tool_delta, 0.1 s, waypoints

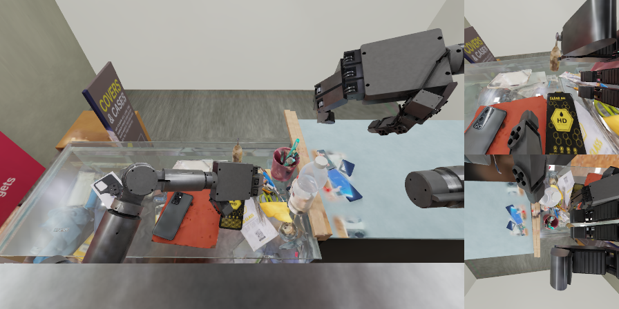R 252 271 328, 16 97 20, 78 0 -63, 61, tips -59 -57 143, -75 -126 141, -52 -147 140, -6 -90 64. L -8 546 331, -41 81 43, 81 11 57, 96, tips -59 61 142, -80 167 130, -59 194 128, -11 105 32. Base. Head 0 50. Camera 632, 0 77 64, 100 0 0

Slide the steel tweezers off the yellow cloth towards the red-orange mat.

R500500500500499500502t500500500r500500500 L494502503498500501508t500498501i498504500m498503499r500500500 E500499
